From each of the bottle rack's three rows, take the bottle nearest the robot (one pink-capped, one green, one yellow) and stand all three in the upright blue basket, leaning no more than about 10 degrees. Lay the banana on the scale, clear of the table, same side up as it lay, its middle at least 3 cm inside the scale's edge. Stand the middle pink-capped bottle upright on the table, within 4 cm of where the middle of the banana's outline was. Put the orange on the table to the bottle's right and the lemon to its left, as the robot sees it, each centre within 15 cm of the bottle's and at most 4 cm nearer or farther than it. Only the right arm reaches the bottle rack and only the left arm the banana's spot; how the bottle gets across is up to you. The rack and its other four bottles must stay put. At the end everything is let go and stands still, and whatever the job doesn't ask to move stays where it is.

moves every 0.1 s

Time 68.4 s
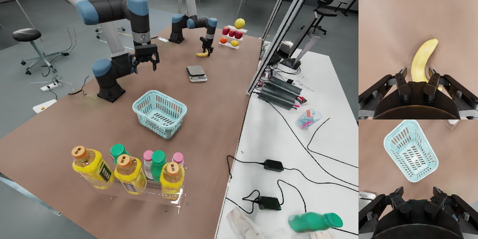C551 R464617422499600500408499461085 L581687617500600500447500585064

L500502501500499500460
hold
L500501501500499500460
L500500501500499500460
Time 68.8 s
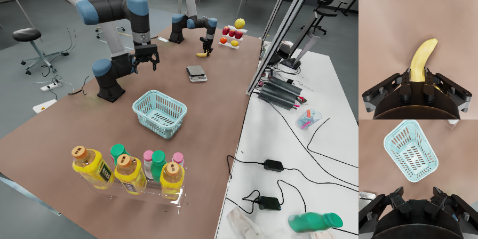C551 R464617422499600500408499461085 L581688617500600500446500584034

L500500500500500500466
L500500500500500500466
L500494500500500500466
L500488500
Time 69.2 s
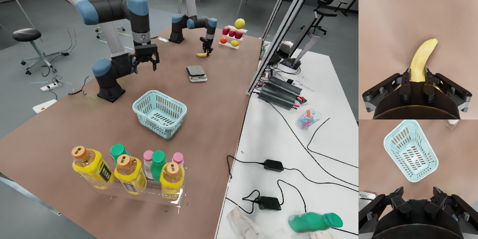C551 R464617422499600500408499461085 L580688617500600500446500584034

L501482500
L501478499
L501481499
L501486498
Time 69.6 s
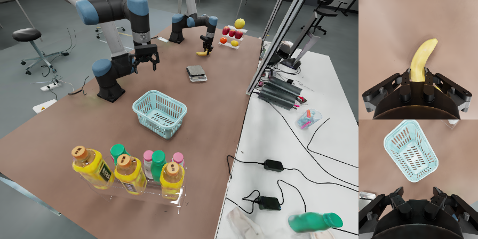C551 R464617422499600500408499461085 L580684618500600501446499584034

L501490498
L501493498
L501495498
L501496498
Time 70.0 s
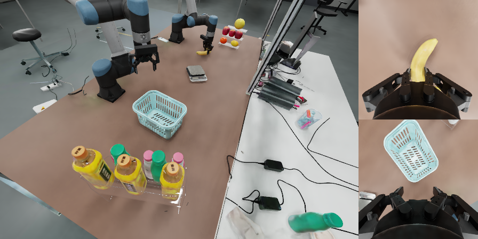C551 R464617422499600500408499461085 L580683618500600501446499584034

L501497498
L501498499
hold
hold
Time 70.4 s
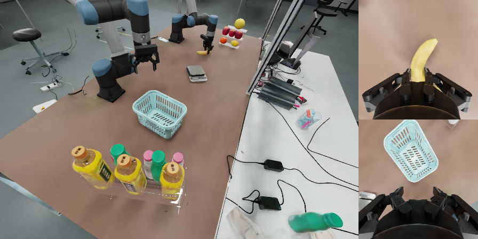C551 R464617422499600500408499461085 L581682617500600500446500584034

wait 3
L500499494500499500490
L500496477500496500490
L499492451500492500490
L495488421500487500490
L488484392500482500490
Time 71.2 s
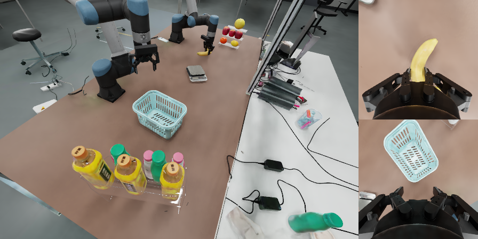C551 R464617422499600500408499461085 L581680607500600500441501581034

L478481369500478501490
L480485393501482501490
L470485384501480501490
L459485378501479500490
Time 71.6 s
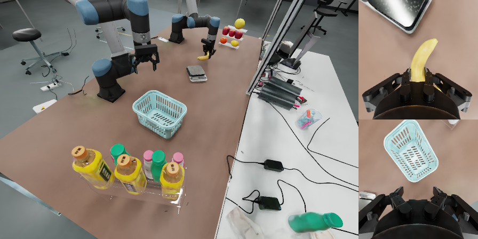C551 R464617422499600500408499461085 L577675582500600499430500571034

L464489403501483500490
L454488397501482500490
L448489398501482500490
L442490399500481500490
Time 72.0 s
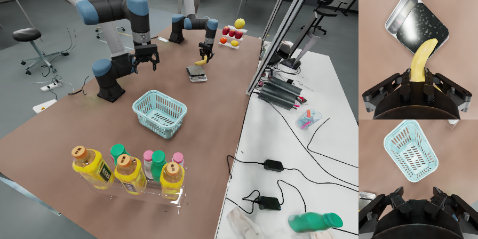C551 R464617422499600500408499461085 L566671553500600500419500558034

L443492409500483500490
L452495430500486500490
L467498454501491500490
L479500474501495500490
